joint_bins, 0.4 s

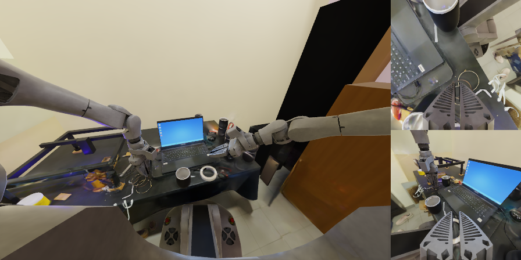R joints 25 -71 -139 -115 67 -5 23, 251 -68 168, 28 74 -61, 94 -35 0, 18. L joints -38 54 154 -108 -25 18 -48, 202 314 61, 0 0 -100, -96 28 0, 12. Base. Camera -236 26 613, 86 0 -51, 0 -100 0

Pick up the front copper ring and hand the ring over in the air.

128 128 128 128 128 128 128 39 132 128 127 130 128 128 130 27 128 128 128
